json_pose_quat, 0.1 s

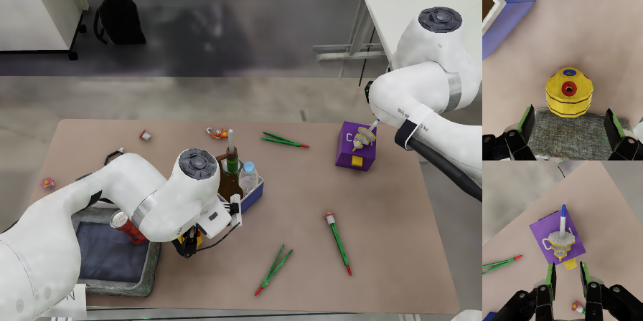R 591 -394 239, 19 -12 -98, -56 -83 -1, 35. L 337 119 91, -1 16 -99, -100 -4 0, 88. Camera 28 -5 952, 51 -2 -86, -2 -100 0
{"right": {"position": [0.591, -0.394, 0.239], "rotation": [0.028, 0.950, -0.292, 0.106], "gripper": 0.035}, "left": {"position": [0.337, 0.119, 0.091], "rotation": [0.056, -0.717, 0.692, 0.060], "gripper": 0.088}}

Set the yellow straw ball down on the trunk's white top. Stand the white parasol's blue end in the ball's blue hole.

{"right": {"position": [0.605, -0.396, 0.221], "rotation": [0.037, 0.941, -0.318, 0.112]}, "left": {"rotation": [0.056, -0.717, 0.693, 0.060]}}
